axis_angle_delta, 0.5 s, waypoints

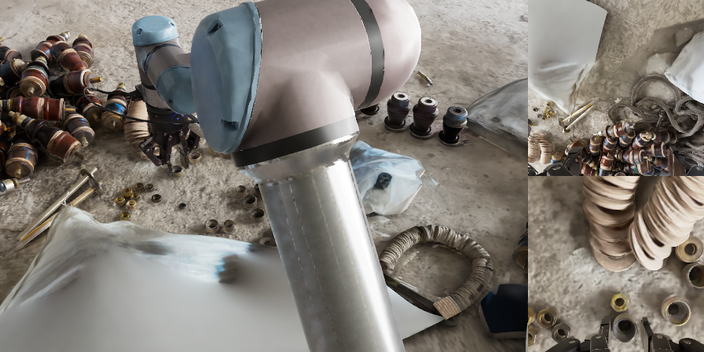R 681 -56 22, 0 -1 -100, 35 -94 0, 34. L 366 362 413, 48 -1 -88, -1 100 -2, 88. Camera -118 0 714, 70 -22 -68, -30 -95 0

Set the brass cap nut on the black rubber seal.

right position: -0.1 0.1 -0.6; rotation: 0.26 0.87 0.41 0.2; gripper: 0.0
left gripper: 8.8
